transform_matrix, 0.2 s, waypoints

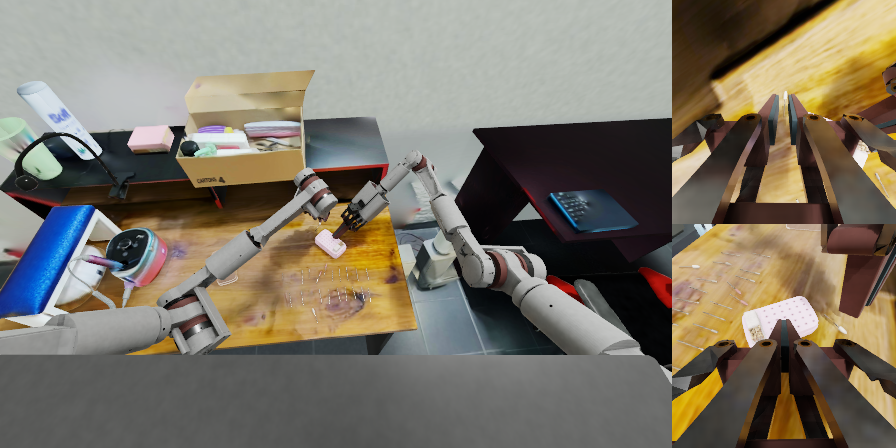R 584 -13 43, -31 63 -71, 90 44 0, 0. L 636 48 61, 37 -3 -93, -38 -92 -12, 11. Base. Head 0 55. Camera 114 -3 765, 58 -1 -82, 0 -100 1
right matrix: -0.316 0.897 -0.309 0.584 0.634 0.442 0.635 -0.013 0.706 0.005 -0.708 0.043; gripper: 0.000
left matrix: 0.850 -0.377 0.367 0.636 -0.393 -0.919 -0.033 0.048 0.350 -0.116 -0.930 0.061; gripper: 0.011
base: 0.000 0.000 0.000
head: 0.000 0.958

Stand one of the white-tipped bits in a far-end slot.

right matrix: -0.321 0.895 -0.310 0.582 0.637 0.447 0.628 -0.014 0.700 0.004 -0.714 0.040
left matrix: 0.873 -0.416 0.257 0.638 -0.421 -0.906 -0.037 0.042 0.248 -0.076 -0.966 0.057; gripper: 0.012
head: 0.000 0.956
